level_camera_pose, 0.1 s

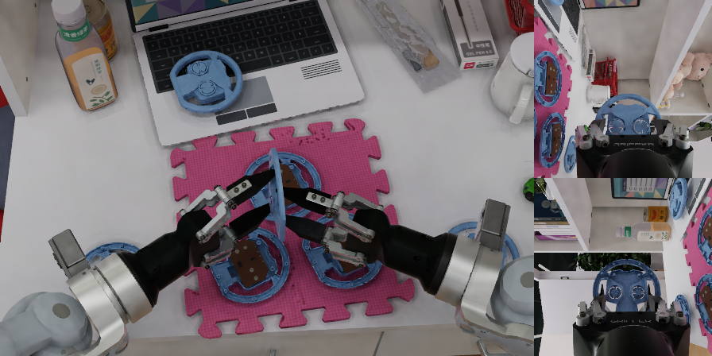R 20 835 431, -92 0 39, 0 100 0, 63. L 3 833 449, 79 1 61, 0 -100 1, 75. Camera 1007, 0 87 49, 100 0 0
R505709358408500539500600500063 L501708362579501561500400501075

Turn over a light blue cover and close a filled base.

R505709358408500539500600500052 L501709362579501561500400501073
